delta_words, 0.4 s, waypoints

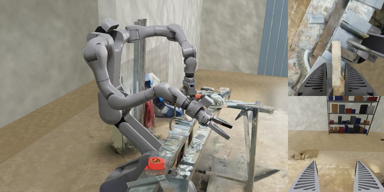R 425 678 1339, 83 45 -33, -36 -2 -93, 119. L 292 771 1823, 1 100 0, -100 1 -8, 57. Base. Camera 818, 0 34 94, 100 0 0

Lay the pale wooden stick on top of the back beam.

R right 0 close 1 L left 3 down 12 away 1 tipaway 0 close 1 B500500500
